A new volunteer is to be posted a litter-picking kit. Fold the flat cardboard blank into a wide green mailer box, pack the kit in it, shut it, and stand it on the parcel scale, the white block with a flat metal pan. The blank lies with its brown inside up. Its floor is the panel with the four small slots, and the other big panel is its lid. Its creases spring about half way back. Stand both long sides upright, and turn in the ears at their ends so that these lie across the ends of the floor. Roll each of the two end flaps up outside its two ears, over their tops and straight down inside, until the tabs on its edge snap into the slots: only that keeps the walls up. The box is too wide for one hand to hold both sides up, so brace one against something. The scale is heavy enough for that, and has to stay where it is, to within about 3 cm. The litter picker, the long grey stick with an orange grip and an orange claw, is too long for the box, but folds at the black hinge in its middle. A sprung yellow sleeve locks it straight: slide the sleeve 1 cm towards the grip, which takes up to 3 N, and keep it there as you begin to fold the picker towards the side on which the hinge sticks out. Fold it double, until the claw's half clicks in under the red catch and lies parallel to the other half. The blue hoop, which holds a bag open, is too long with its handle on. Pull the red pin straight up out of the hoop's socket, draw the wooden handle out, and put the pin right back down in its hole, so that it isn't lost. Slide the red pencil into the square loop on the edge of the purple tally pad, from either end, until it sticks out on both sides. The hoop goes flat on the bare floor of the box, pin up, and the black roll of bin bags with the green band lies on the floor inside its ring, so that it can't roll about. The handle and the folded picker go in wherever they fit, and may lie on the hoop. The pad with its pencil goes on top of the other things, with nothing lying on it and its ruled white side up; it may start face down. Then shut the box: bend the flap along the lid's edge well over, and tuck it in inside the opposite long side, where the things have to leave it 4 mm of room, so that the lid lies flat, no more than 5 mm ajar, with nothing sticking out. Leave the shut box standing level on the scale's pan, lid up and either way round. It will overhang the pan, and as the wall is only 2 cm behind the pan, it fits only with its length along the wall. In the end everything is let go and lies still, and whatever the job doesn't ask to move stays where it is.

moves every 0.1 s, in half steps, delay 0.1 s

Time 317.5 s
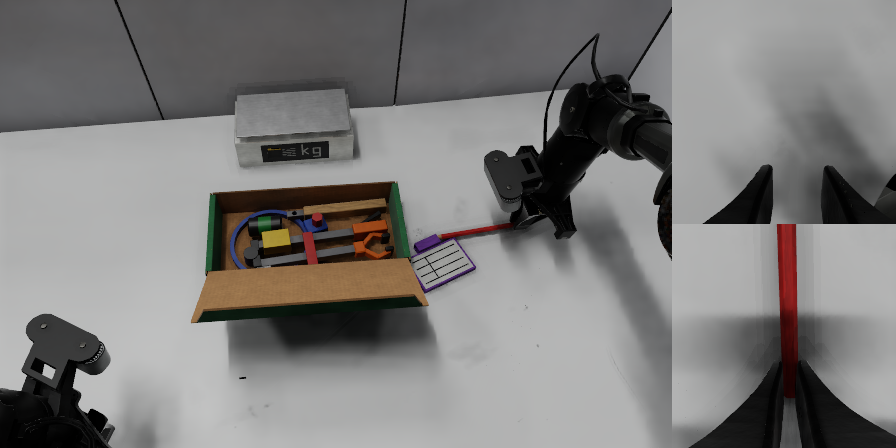C557 R567667358484599496482501598007 L436654282510598520590499457024

R479504492502518502494
R464504498504510502494
R455504503504506502494
R447504502504504502494
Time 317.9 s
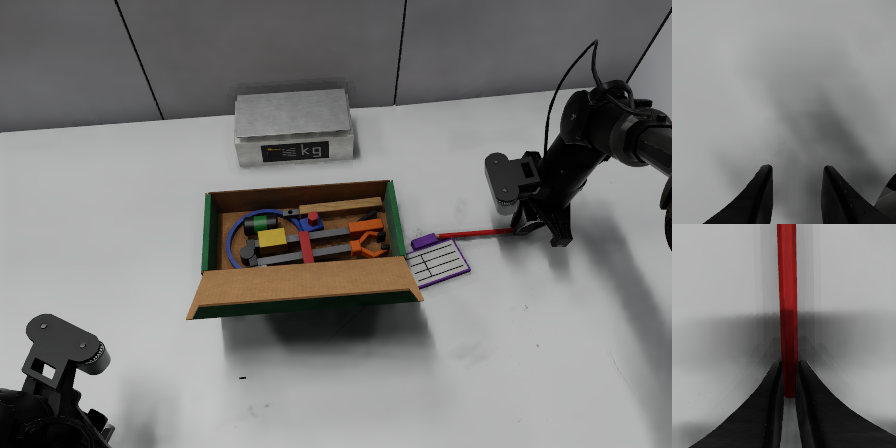C557 R566667355484599497491501600007 L436654282510598520590499457024

R445504502
R446504500
R460504502
R473504503
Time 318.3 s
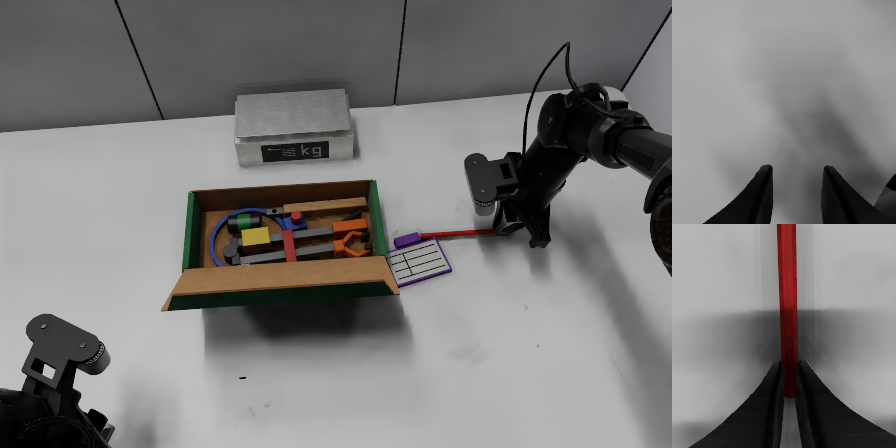C557 R560667355484599498492501600007 L436654282510598520590499457024

R483504504
R487504505
R487504505
R487504505
R488502503
